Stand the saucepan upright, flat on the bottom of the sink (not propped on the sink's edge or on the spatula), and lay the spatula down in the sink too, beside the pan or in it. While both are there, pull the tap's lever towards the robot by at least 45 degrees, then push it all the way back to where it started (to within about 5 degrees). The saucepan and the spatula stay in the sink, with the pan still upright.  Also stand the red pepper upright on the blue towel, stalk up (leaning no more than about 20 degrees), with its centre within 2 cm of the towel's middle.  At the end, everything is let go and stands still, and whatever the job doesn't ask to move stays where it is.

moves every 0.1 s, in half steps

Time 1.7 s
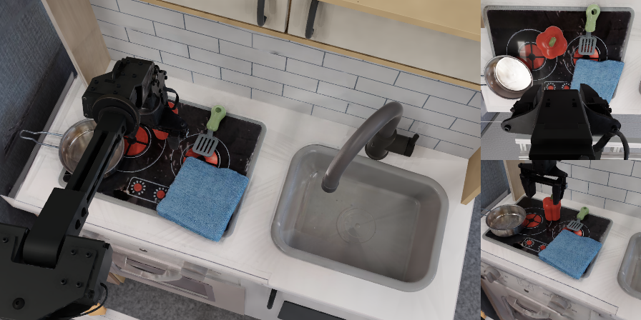C568 R469688335500600501404500529051

R482504497502528498474
R464508495502556498474
R454508496504562499486
R452506497504562499500
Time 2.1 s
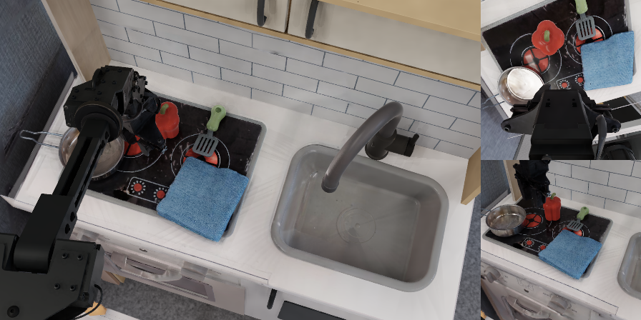C568 R462690334501600501425500566026

R454508498505562497500
R454508498507560497500
R452508495506560499500
R454508496506562501500
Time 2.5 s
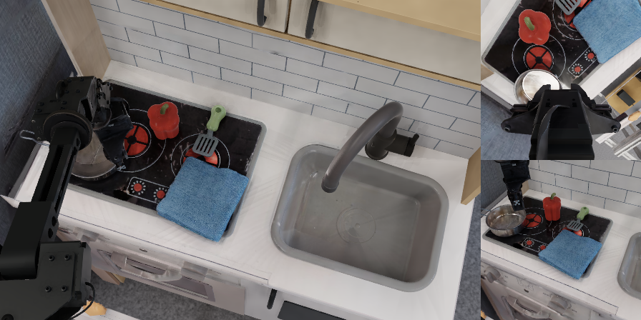C568 R454692333504600503466498594026

R454512496508562499500
R454514496508562499500
R452514493506560501500
R454516496508562501500
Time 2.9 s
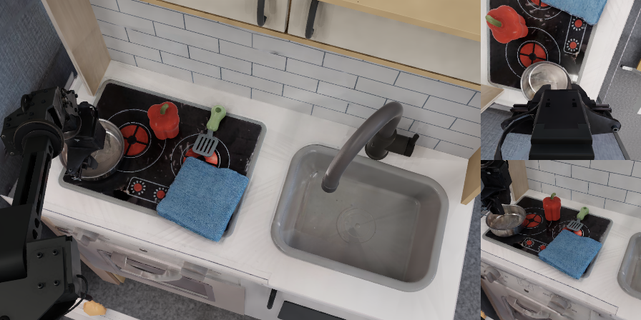C568 R447694331506600506510494599026

R454518496508562501500
R454516496508560501500
R456522496508558501500
R458528496508556503500
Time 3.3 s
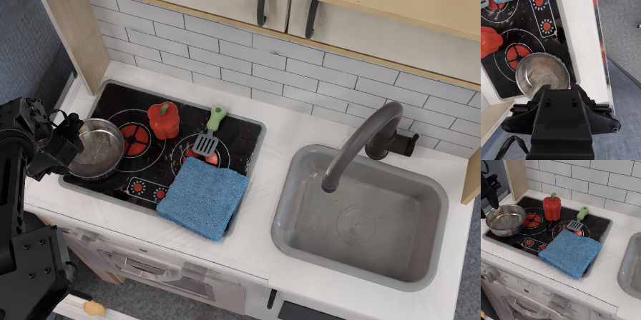C568 R437697331509599510560487579026

R470536498504536503500
R484540500502516500500
R494528499500508500500
R498512500
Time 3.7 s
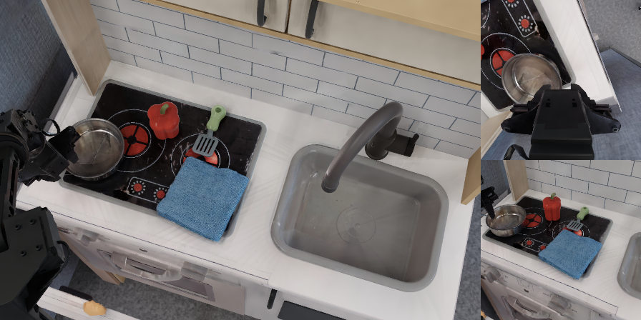C568 R435702330509599510570486570026

R498502502
hold
R500502502
R498502502
R500502502
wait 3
R505518505
R511532510
R511536506
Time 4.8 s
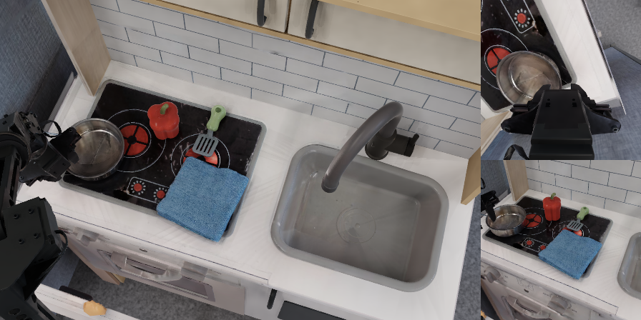C568 R434706331508599511569486571026

R510532503
R510524501
R508520501
R508512499
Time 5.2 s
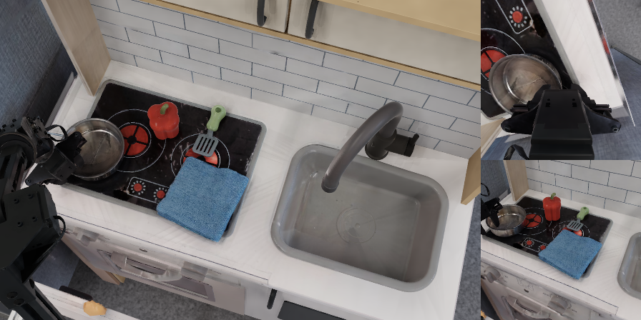C568 R435710332509599511569486571026

R506504499
R506500499
R506500499
R506500501
R506500499
R506500501
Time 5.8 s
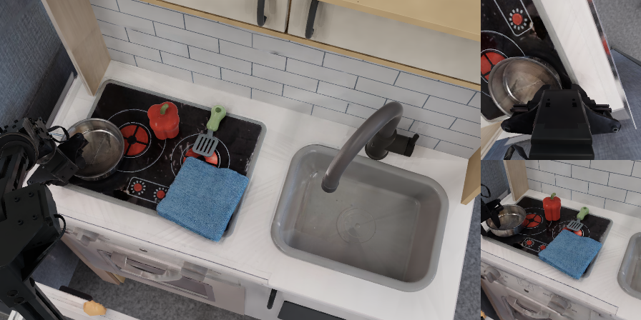C568 R435711332509599510569486571026

hold
hold
hold
hold
R500500500500500500473
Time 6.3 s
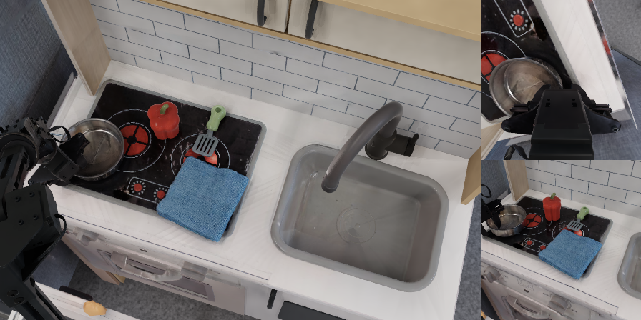C568 R436711332509599510570486571020

R500500500500500500473
R498500500500500500487
R500500500500500500494
R500500502500500500494
R498500500500500500494
R494478501
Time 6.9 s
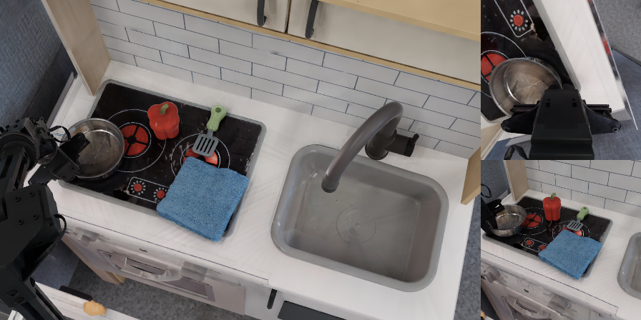C568 R436711332509599510569486571007

R488456502
R488444496
R490434501
R490458499
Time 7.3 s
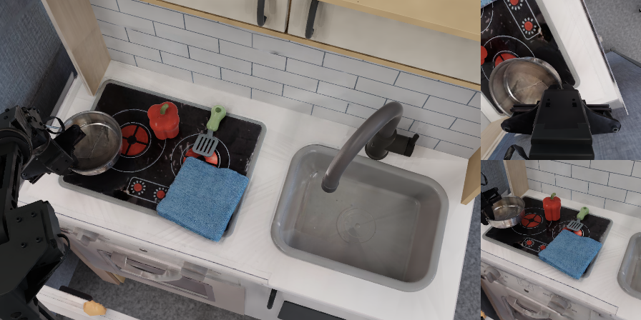C568 R436702331511599509571486569007

R490482501
R492494497
R494494497
R494496497
R494496497
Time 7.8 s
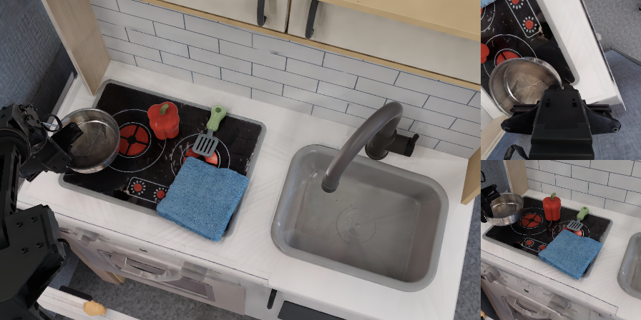C568 R436701331511599509571486569007

R496498497
R496496499
hold
hold
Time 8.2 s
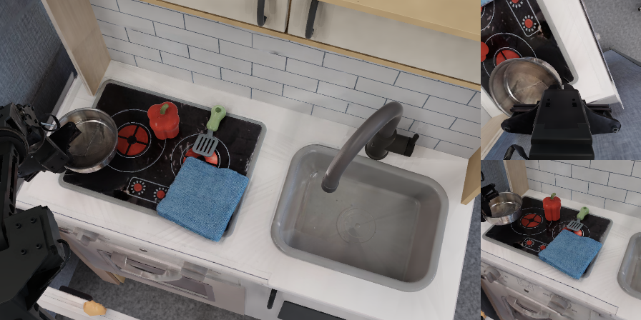C568 R435701331510599509570486570007

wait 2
R528504488498488500494
R556506476498474500494
R575504468498472502494
R585500470499470504494
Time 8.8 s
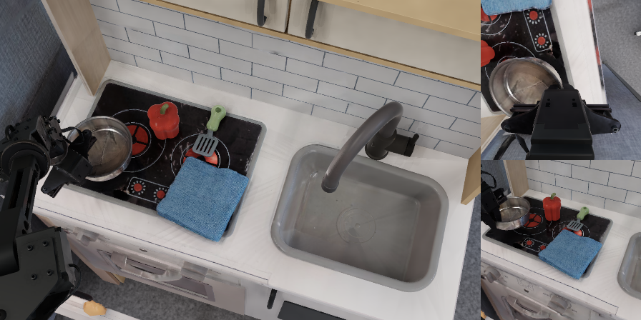C568 R444701326508599508551489586007

R602500464501460506494
R617500458501454506494
R628500455501458504494
R629502458504458503494
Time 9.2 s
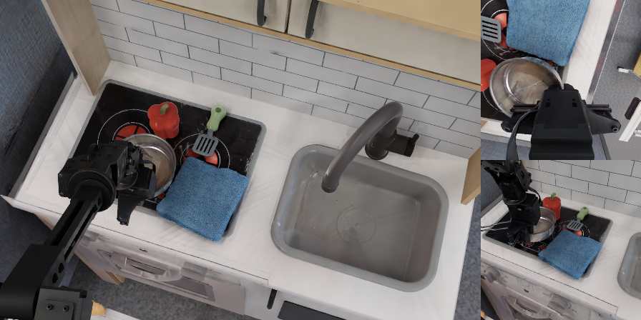C568 R465701317500600507509493599007

R627506461506460503494
R624508463504462503494
R630512464501460504494
R633516462499456506494
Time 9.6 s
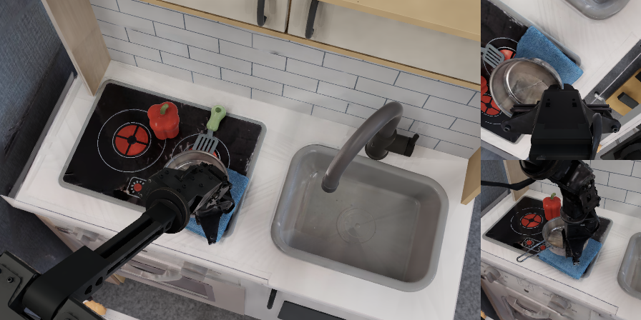C568 R488702311495599509468490594007

R633518462499456506494
R626522463501454506494
R624522469501452506494
R623522471501452506494
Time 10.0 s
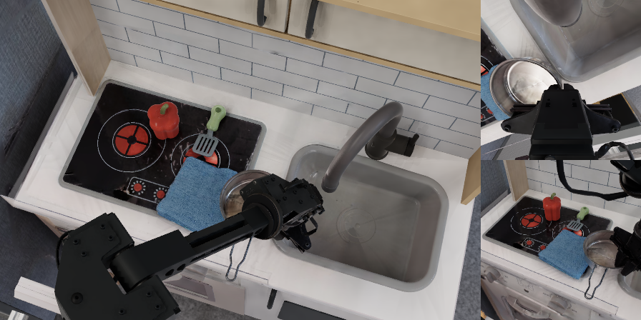C568 R513704307488599507432487572007

R624524481501448504494
R623526489503444505494
R613526502501442504494
R601524512502444502494
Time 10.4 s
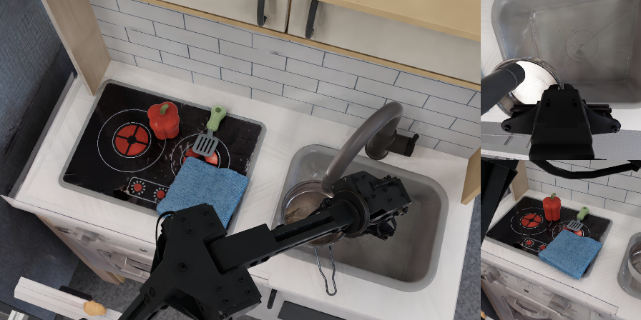C568 R537706308484599505407484534007

R570524532502450500494
R542526544500456498494
R520530547498460498494
R505536551499462496494
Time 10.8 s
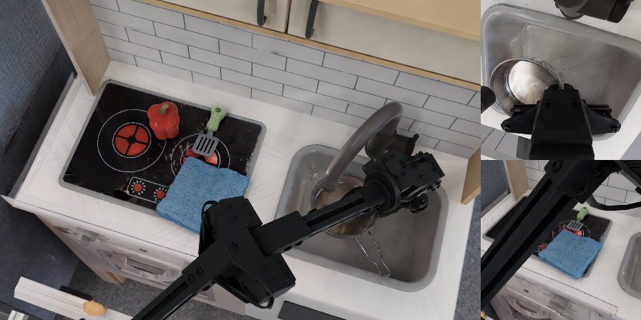C568 R546709317486599502401486504007

R500552540498472498494
R502566527496484499494
R503566510496492499494
R502562500
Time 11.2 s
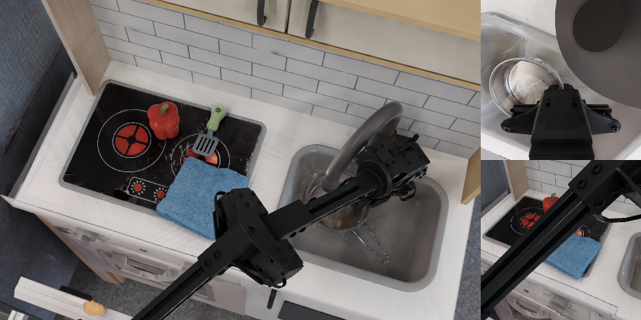C568 R545720322484599499401484493007

R504548499
R502538498
R504530499
R504524499
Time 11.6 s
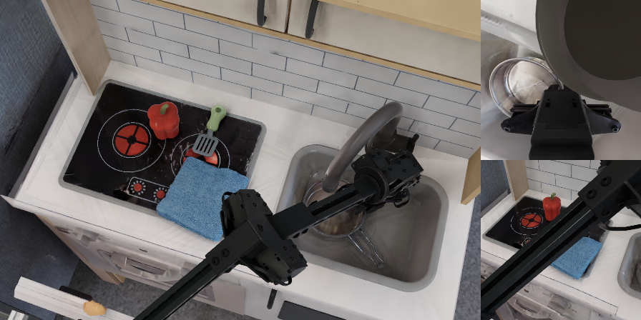C568 R545726322484599499402484493007

R504516499
R504510499
R504508499
R504506499
R504506499
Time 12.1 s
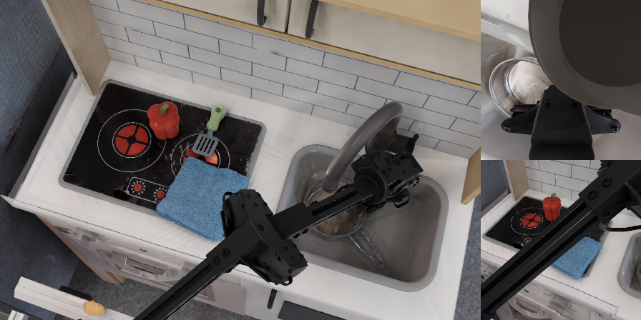C568 R546727322485599499401485493007

R504506499
R502506498
hold
hold
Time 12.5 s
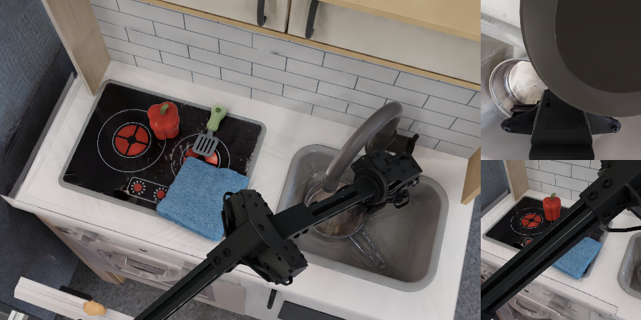C568 R546727322485599499401485493007

hold
R500500500500500500540
R500500500500500500540
R500500500500500500535
R500500500500500500515
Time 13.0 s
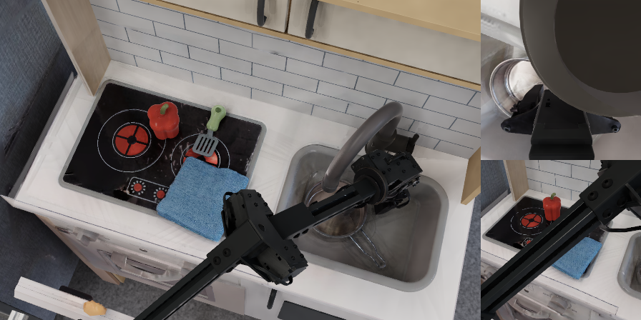C568 R546727322486599499401486492048

hold
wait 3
R505474495
R510448489
R501446480502500500500
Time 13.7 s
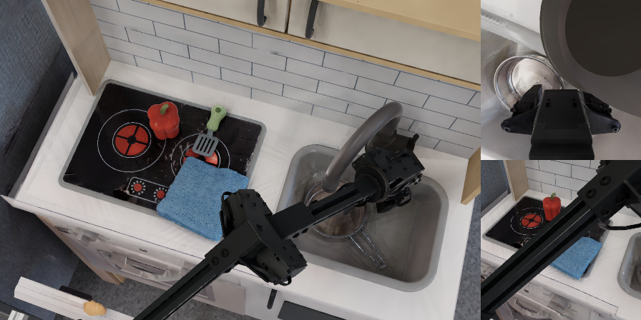C568 R546723322486599499401486491050

R491446475506500499500
R469452449510500499500
R454452425514500500500
R439446429514502498500
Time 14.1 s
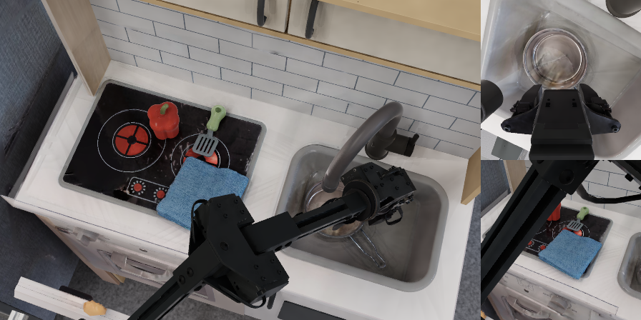C568 R540716313486599503402487486050

R434450440515502496500
R419454470512500498500
R412456494508500497500
R409458517505498495500
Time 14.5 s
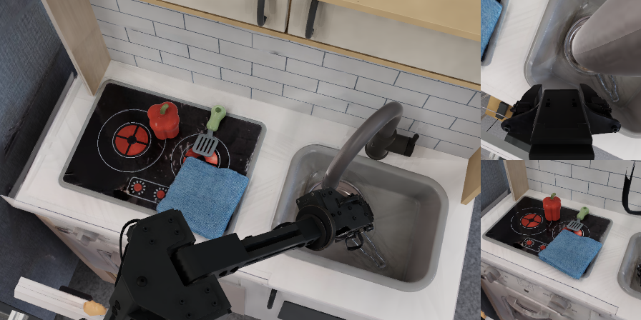C568 R525708304489599510402491485050

R402458537503496492500
R395460556501494494500
R394460566499492494500
R398460578497490493500
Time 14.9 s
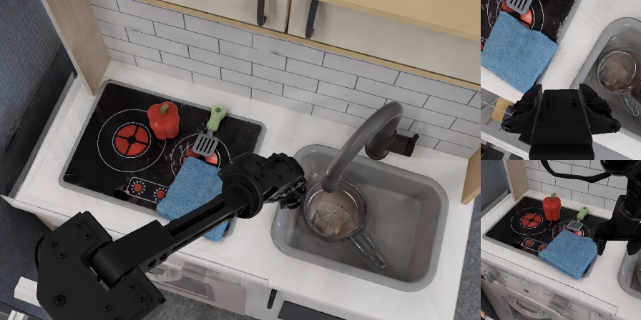C568 R503699316494599510402496483050

R405460586495490493500
R405470586494490497500
R406478582492490497500
R408478578490492497500
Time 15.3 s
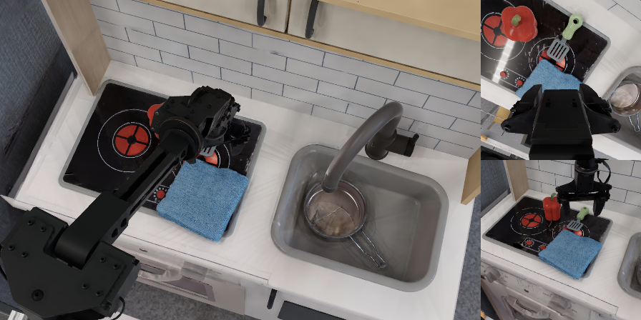C568 R488693331498600509402500480050

R408480578490492499500
R420488567490492499500
R431496557490494499500
R452512540492496499500
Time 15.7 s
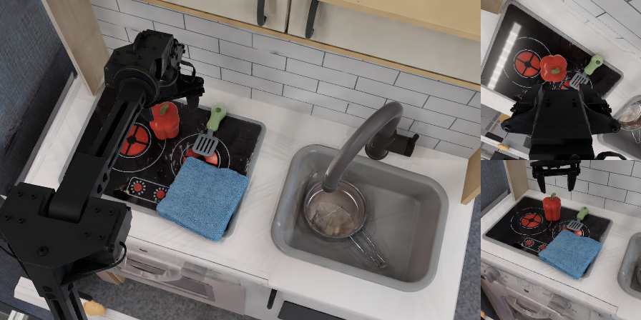C568 R472690347500600504403501475050

R468526528492496499500
R486518512494500499500
R494508499
R499500496
